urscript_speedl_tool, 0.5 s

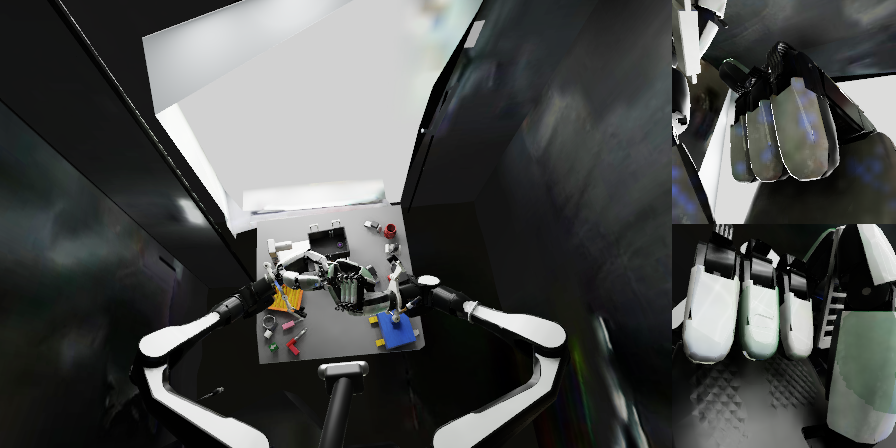R -19 863 304, -77 24 59, 64 34 69, 1, tips 47 81 65, 52 57 71, 23 78 2, 36 76 -13, 48 75 -28. L -53 923 299, 51 -86 -7, 63 32 71, 24, tips 30 -101 64, 34 -55 70, 9 -85 -1, 27 -83 -16, 40 -82 -29. Camera 1189, -2 90 43, 100 2 0

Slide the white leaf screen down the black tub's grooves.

speedl(in_tool([0.000, 0.000, 0.000, 0.00, -0.01, 0.00]), a=5) # right
rq_move(255) # right
set_thumb([0.000, 0.000, 0.000]) # right
set_index([0.000, 0.000, 0.000]) # right
set_middle([0.000, 0.000, 0.000]) # right
set_ring([0.000, 0.000, 0.000]) # right
set_little([0.000, 0.000, 0.000]) # right
speedl(in_tool([0.020, 0.012, 0.058, 0.05, -0.04, -0.03]), a=5) # left
rq_move(178) # left
set_thumb([0.000, 0.000, 0.000]) # left
set_index([0.000, 0.000, 0.000]) # left
set_middle([0.000, 0.000, 0.000]) # left
set_ring([0.000, 0.000, 0.000]) # left
set_little([0.000, 0.000, 0.000]) # left
